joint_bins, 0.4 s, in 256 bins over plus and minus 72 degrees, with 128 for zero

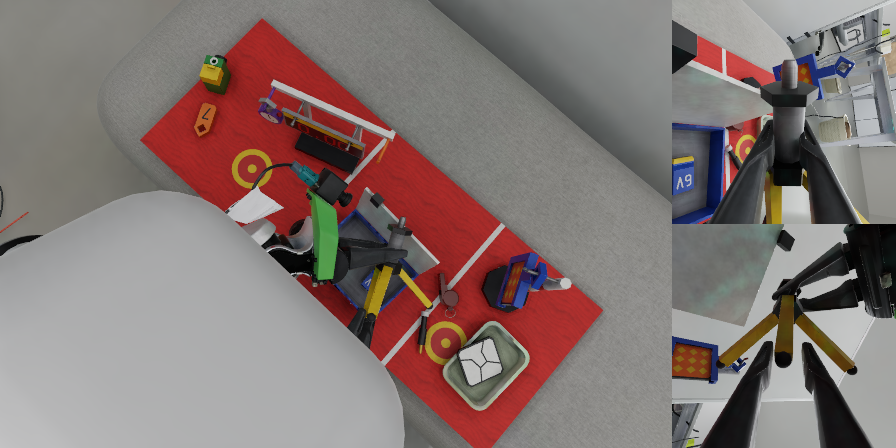R joints 22 -2 22 -8 -144 -35 30, 179 -47 150, 86 35 37, -49 42 76, 21. L joints -6 -1 -28 -29 -53 29 36, 262 -17 189, 71 -64 -29, -9 -49 87, 17. Camera 168 -14 795, 11 11 -99, 69 -72 0

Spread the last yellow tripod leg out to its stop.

126 124 132 128 130 132 131 0 128 128 128 128 128 128 128 0
